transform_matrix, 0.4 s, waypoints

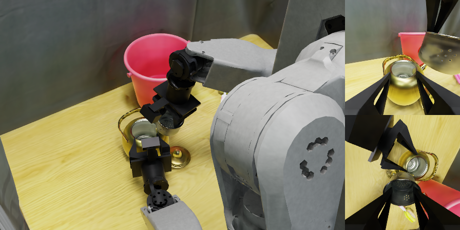R 432 80 169, 14 14 -98, 97 19 17, 47. L 452 143 97, 93 -37 -5, -37 -93 0, 58. Camera -176 465 1014, 55 -35 -76, -54 -84 0
right matrix: -0.214 0.967 0.140 0.432 0.971 0.195 0.141 0.080 0.109 0.166 -0.980 0.169; gripper: 0.047
left matrix: 0.042 -0.369 0.929 0.452 -0.020 -0.930 -0.368 0.143 0.999 -0.003 -0.046 0.097; gripper: 0.058

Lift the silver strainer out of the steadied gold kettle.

right matrix: -0.224 0.966 0.132 0.394 0.970 0.208 0.123 0.047 0.091 0.155 -0.984 0.151; gripper: 0.065
left matrix: 0.063 -0.369 0.927 0.451 -0.025 -0.929 -0.368 0.143 0.998 0.001 -0.068 0.095; gripper: 0.060
